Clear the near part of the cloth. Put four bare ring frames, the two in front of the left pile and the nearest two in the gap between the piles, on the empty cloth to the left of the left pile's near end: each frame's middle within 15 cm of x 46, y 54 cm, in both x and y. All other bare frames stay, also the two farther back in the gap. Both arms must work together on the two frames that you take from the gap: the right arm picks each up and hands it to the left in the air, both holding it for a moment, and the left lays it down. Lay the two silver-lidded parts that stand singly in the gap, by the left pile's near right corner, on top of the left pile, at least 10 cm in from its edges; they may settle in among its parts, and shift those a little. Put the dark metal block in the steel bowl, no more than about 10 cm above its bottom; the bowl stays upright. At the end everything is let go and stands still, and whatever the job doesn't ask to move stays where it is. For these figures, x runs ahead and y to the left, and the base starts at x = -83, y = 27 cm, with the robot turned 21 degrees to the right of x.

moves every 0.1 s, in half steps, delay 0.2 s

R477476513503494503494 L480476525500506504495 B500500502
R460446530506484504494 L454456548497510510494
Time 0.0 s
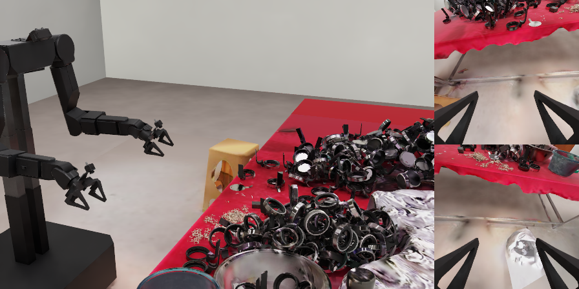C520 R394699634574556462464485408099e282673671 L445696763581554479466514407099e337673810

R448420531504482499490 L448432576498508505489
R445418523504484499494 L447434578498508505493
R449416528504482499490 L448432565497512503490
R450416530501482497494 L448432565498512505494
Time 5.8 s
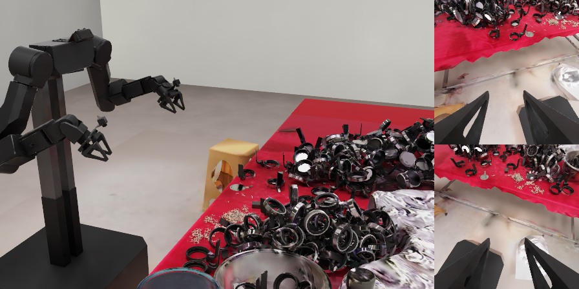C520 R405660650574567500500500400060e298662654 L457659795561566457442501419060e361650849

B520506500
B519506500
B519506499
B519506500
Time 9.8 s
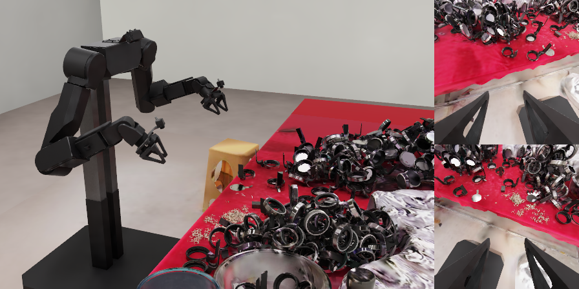C520 R455660645574567500500500400060e349662649 L508659790561566457442501419060e411650844

B519506500
B519506500
B519506500
B520506500
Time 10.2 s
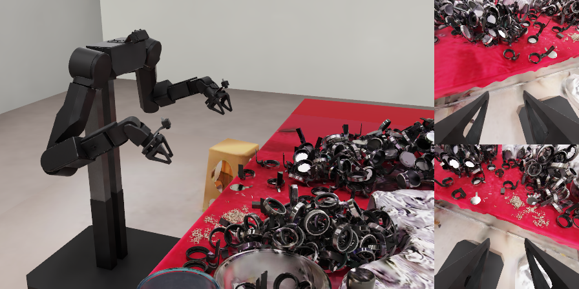C520 R461660644574567500500500400060e354662648 L513659789561566457442501419060e416650844

B520506500
B520506500
B520506500
B520506500
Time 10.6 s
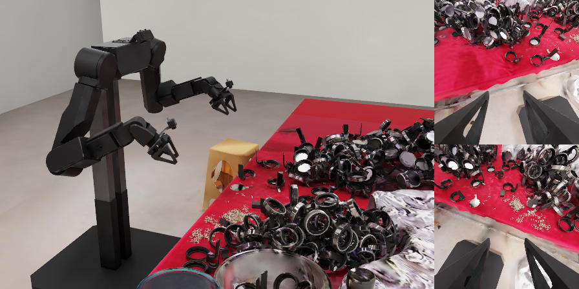C520 R466660644574567500500500400060e359662648 L518659789561566457442501419060e421650843

B519506500
B519506500
B519506500
B520506499
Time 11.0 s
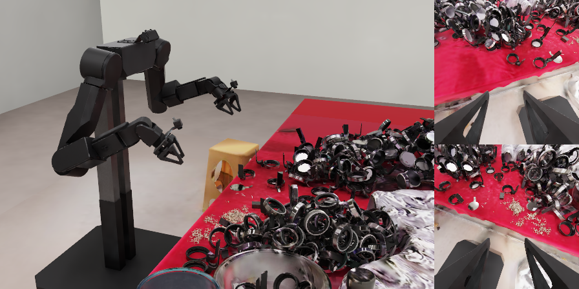C520 R471660643574567500500500400060e364662647 L523659788561566457442501419060e427650842

B520506499
B520506500
B520506500
B520506500
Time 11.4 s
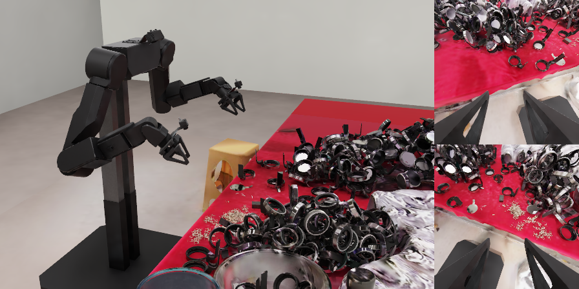C520 R476660642574567500500500400060e369662647 L528659788561566457442501419060e432650842

B520506500
B519506500
B519506500
B519506500
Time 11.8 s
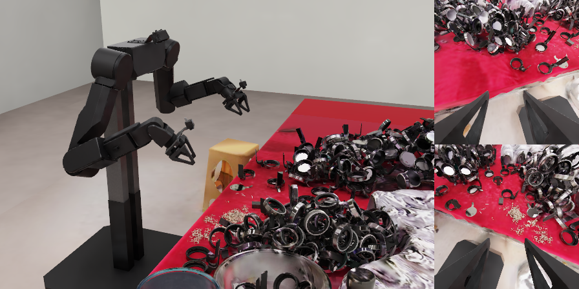C520 R481660642574567500500500400060e375662646 L533659787561566457442501419060e437650841

B520506500
B520506500
B520506500
B520506500
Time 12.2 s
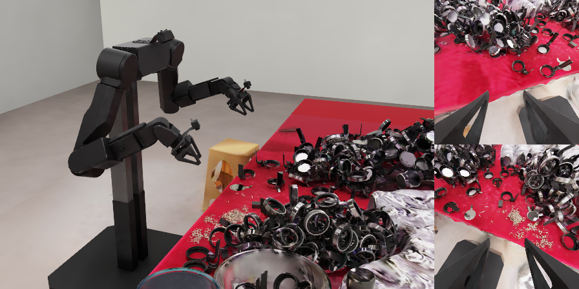C520 R486660641574567500500500400060e379662645 L538659787561566457442501419060e442650841

B520506500
B520506500
B519506500
B519506500
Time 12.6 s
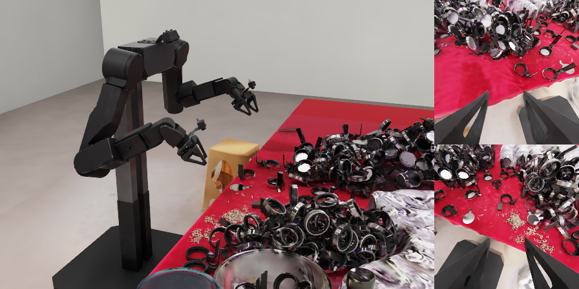C520 R491660641574567500500500400060e385662645 L544659786561566457442501419060e447650840

B519506500
B519506500
B520506500
B520506500
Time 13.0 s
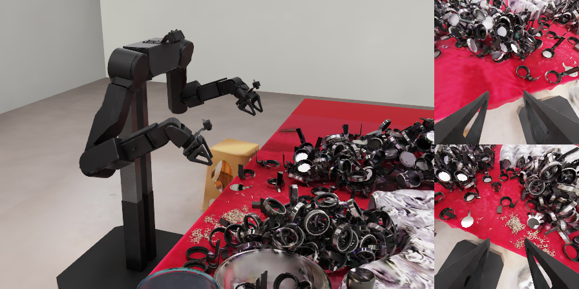C520 R496660640574567500500500400060e390662644 L549659786561566457442501419060e452650840

B520506500
B520506500
B520506500
B520506500
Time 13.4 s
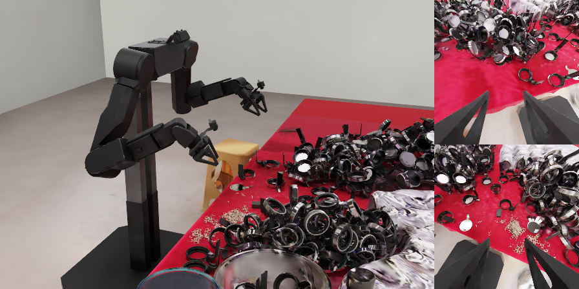C520 R501660640574567500500500400060e395662644 L554659785561566457442501419060e457650839

B520506500
B519506500
B519506500
B519506500
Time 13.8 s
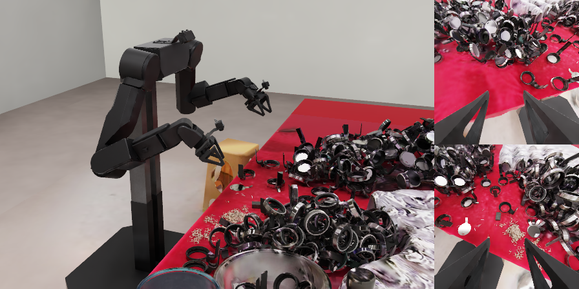C520 R506660639574567500500500400060e400662643 L559659785561566457442501419060e462650839

B519505500
B520505500
B520506500
B520506500
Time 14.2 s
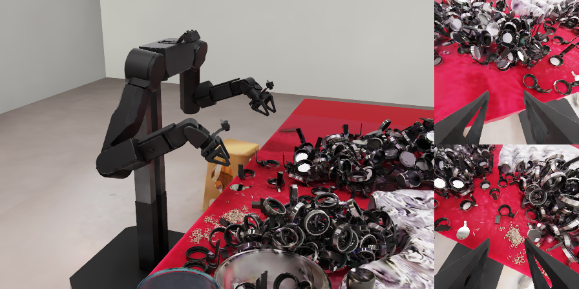C520 R511660639574567500500500400060e405662643 L564659784561566457442501419060e467650838

B520506500
B515505500
B510503500
B506502500
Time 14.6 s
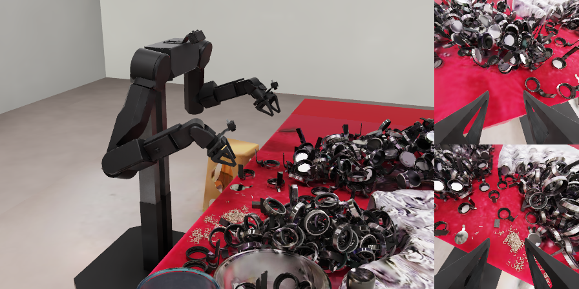C520 R516660638574567500500500400060e410662642 L569659783561566457442501419060e472650838

hold
hold
hold
hold
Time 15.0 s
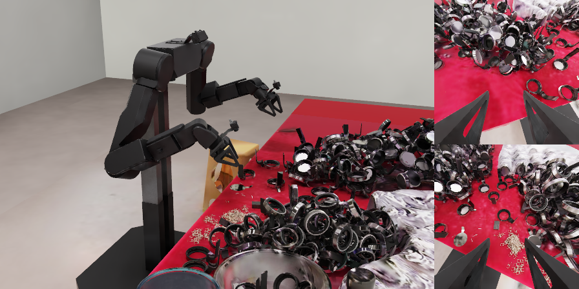C520 R518660638574567500500500400060e412662642 L571659783561566457442501419060e474650838

L499506487502506499500e506498504
L495518459509524495500e522488513
L483540423516550492500e542476525
L463564405521568492500e561462536
L439582408520576497500e570454537
L406598423520580507500e567452534
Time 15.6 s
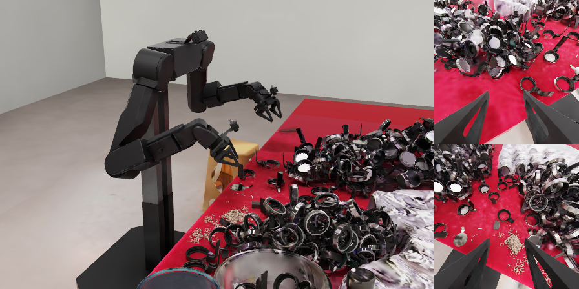C520 R518660638574567500500500400060e412662642 L567664771553566447423510437060e479647840

L394596453518572512500e562454527
L407578482514558514500e549462522
L438552500511536511500e531474514
L482522505506510504500e515490505
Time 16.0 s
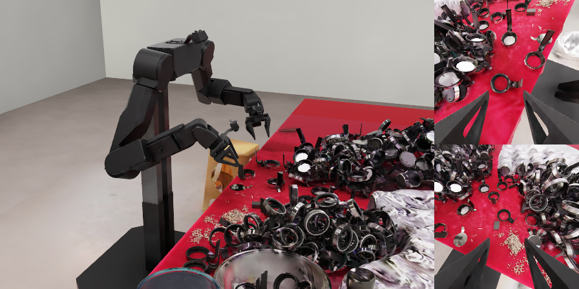C520 R518660638574567500500500400060e412662642 L547681756517574434401512488060e491639846

L501506504
L505502502
L503502503
L503500503
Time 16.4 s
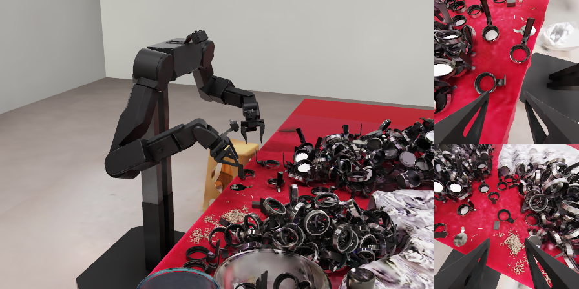C520 R518660638574567500500500400060e412662642 L542685756508576435400509499060e494636847

L503502503
L503502503
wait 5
L503518486500498500475
L506536472500496500475
L506546459496496501484
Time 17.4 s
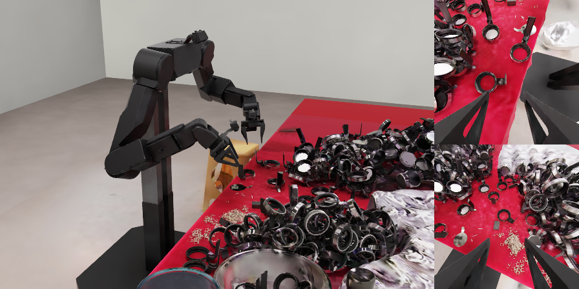C520 R518660638574567500500500400060e412662642 L542686757508577436400509499054e494637847

L498550451495498504500
L497538465495498504500
L501524474
L498516484
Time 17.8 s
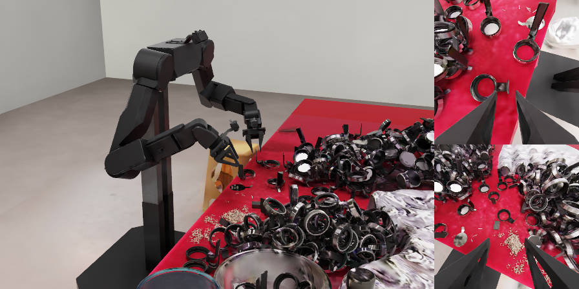C520 R518660638574567500500500400060e412662642 L544695751510577437401510497033e495644842

L499510485
L496504489498500501468
L495502491498500501468
L495500491498500501483
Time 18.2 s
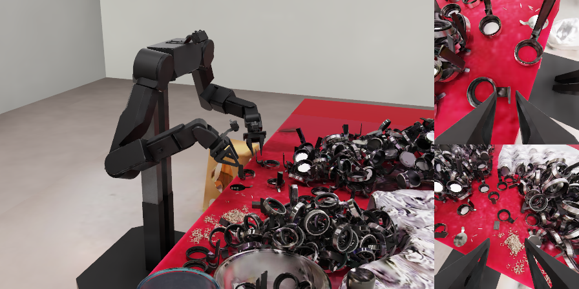C520 R518660638574567500500500400060e412662642 L545697749510577437401510496025e495646839

L495500491
L495500491
L495500493
L496472501
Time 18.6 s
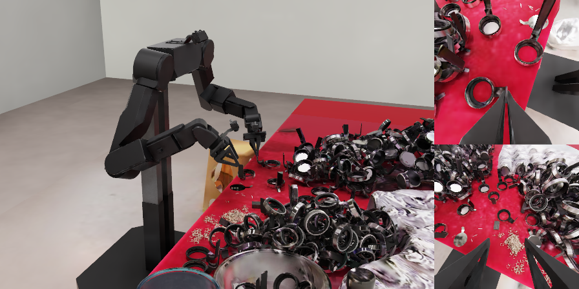C520 R518660638574567500500500400060e412662642 L544697749510577437401510496003e495646839

L496444506
L496414527
L497402555
L492402569
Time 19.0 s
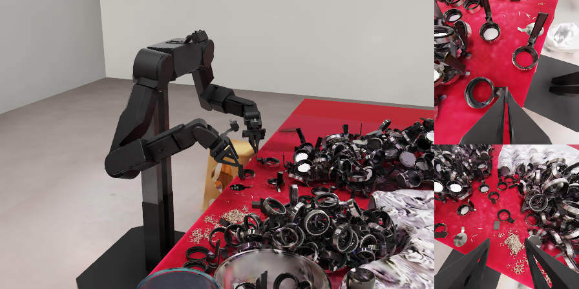C520 R518660638574567500500500400060e412662642 L543691748509576435400508496004e495644841

L488402564
L488400563
L488402564
L491440538
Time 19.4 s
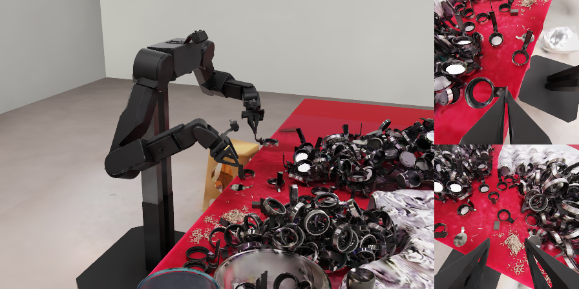C520 R518660638574567500500500400060e412662642 L542672760509576435400508495004e494628852

L494478513
L496494495
L496496495
L496496495
